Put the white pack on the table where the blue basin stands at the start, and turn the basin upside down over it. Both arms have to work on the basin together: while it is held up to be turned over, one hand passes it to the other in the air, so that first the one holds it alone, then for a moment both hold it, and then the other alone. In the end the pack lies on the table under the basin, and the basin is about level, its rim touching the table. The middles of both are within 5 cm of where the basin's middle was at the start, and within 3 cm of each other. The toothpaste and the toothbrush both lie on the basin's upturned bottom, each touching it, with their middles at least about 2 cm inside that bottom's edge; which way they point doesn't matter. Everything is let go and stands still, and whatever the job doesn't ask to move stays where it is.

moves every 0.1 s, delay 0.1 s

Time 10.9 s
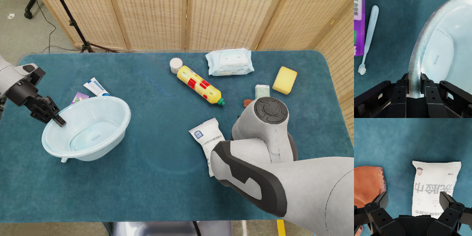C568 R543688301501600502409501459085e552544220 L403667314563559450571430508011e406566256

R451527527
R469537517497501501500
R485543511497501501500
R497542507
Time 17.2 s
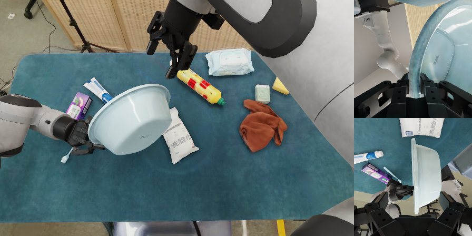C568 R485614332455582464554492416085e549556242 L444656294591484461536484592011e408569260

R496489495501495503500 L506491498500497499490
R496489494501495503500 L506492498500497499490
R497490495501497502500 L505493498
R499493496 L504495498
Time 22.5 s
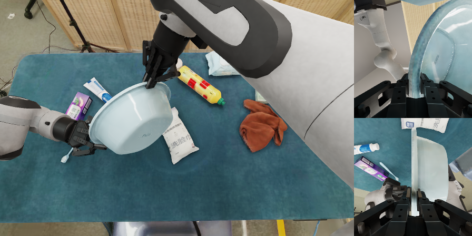C568 R478622325454580463558496419009e549553238 L446653294592483464533484593011e409567259

L500499500499500500537
L500499500499500500535
L499499500499500500527
L499500500499500500518
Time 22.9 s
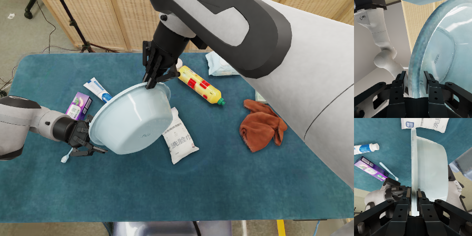C568 R478622325454580463558496419009e549553238 L446653294592483464534484593038e409567259

L499500500500500500510
hold
hold
hold
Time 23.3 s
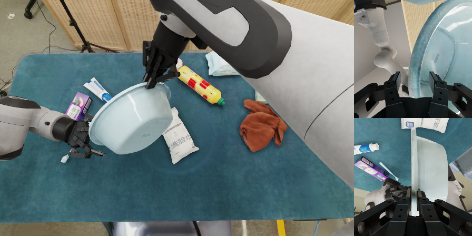C568 R478622325454580463558496419009e549553238 L446653294592483464533484593048e408567259

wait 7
L489502504
L477505509
R504504499496505500491 L454502518
R508508497492509501491 L435499525
R514514494485516502491 L430488526
R519520492480521503491 L432478526
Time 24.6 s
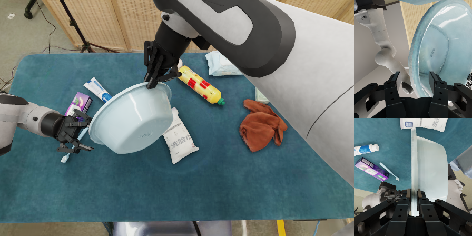C568 R479623325452579462555494417009e549553238 L435651298592483465532483593048e404570259

R523525490476526503491 L448477520
R525528489473529503491 L463480515499503501500
R525529487472530503491 L481491509499503502500
R524529487472530503491 L492499505499503501500
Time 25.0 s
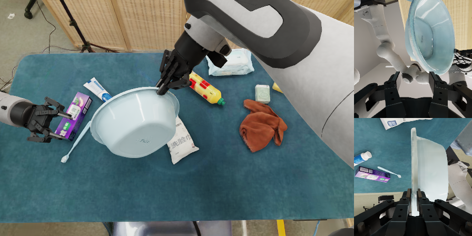C568 R486629323439568459535476409009e554553238 L418643304593483466531483594048e397573259

R524528487472531503491 L498504502498503501500
R523527487472531503491 L499506501498503500500
R523527487472531503491 L499506500
R524526487472531502491 L499505501
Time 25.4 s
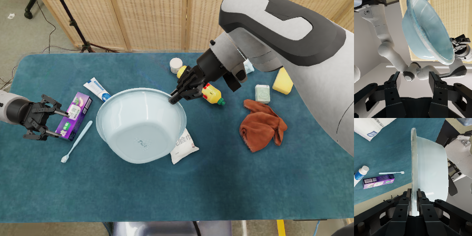C568 R495639320423552463508450414009e559553237 L417642305592483466532484593048e397574259

R524525487472531502491 L500504501
R524524486471531502491 L500503501
R524524486471531503491
R524524486471530503491
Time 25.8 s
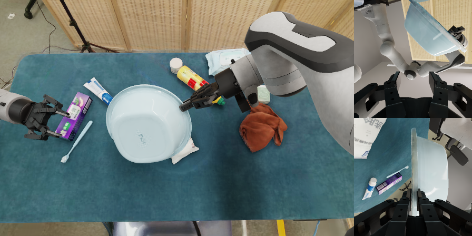C568 R503647318412540475487428432009e562553236 L417644305592482464534485593048e397575260

R524524486472530503491
R525524487472530503491
R525524487471530503491
R525523487471530503491
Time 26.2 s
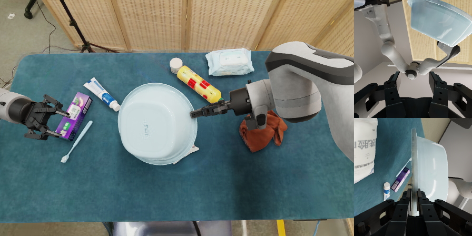C568 R511655316405532492474412459009e565552234 L417644305592483464534485593048e397575261

R525525487471530503491
R524526488472530503491
R520537489476525503491
R516547490480520503491
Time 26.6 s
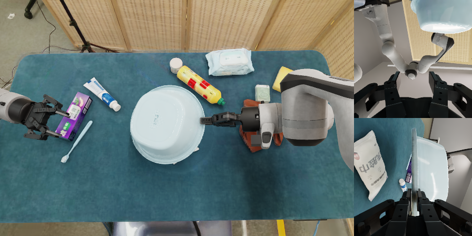C568 R518663314405529510470406488009e567552233 L417644305592483464534485593048e397575261

R508546493487513502491
R503543498491507502491
R499530502495503502491
R498518504498502502491
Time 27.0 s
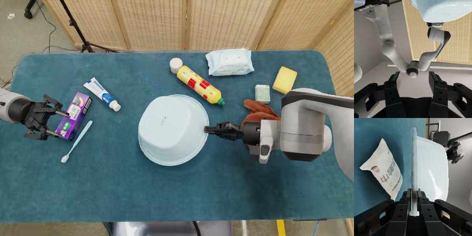C568 R521675310407531518469405505009e569554235 L417644305592483464534485593048e397575261

R499509507
R499505507
R500504506
R499504506
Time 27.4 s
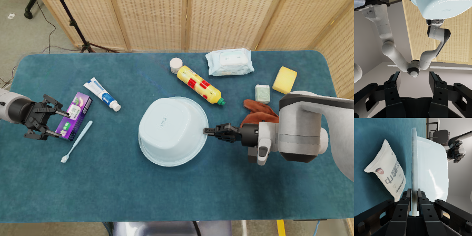C568 R521677310407530519470405506009e570556237 L417644305592483464534485593048e397575261

R499505504
R498504503
R498503501
hold
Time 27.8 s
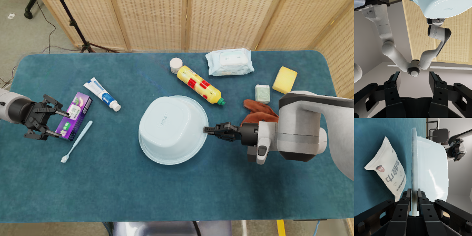C568 R521678312407530520471405506009e570556238 L417644305592483464534485593048e397575261

hold
R501498500
R501497500
R500497499
R500497499
R500498498
R500498499
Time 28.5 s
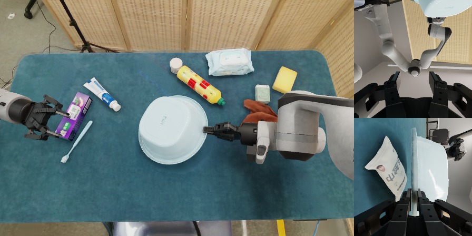C568 R521678312407530520471405506009e571557239 L417643305592483464534485593048e397575260

R500498499
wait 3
R501507499
R501516500
R502525500
R502534501499500498491
R504538502499500496491
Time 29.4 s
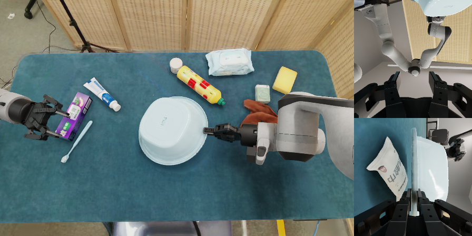C568 R521680311406529520471404506009e571558240 L417643305592483464534485593048e397575260

R505540503499499494491
R505537503499499492491
R505535503498499491491
R505535502498499490491
